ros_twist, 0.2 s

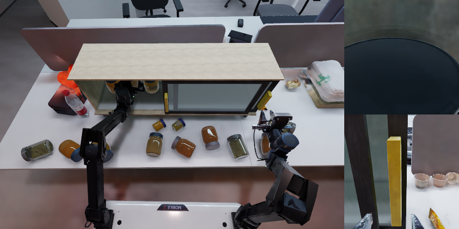R 437 -447 211, 100 1 1, 1 -100 0, 37. L 675 240 178, 100 1 -8, 1 -100 0, 86. Camera 6 -15 891, 52 2 -85, 2 -100 -1

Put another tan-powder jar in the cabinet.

right_twist: {linear: {x: 0.000, y: 0.000, z: 0.000}, angular: {x: 0.00, y: 0.00, z: 0.00}}
right_gripper: {position: 0.036}
left_twist: {linear: {x: 0.010, y: 0.001, z: -0.030}, angular: {x: 0.01, y: 0.01, z: 0.00}}
left_gripper: {position: 0.065}
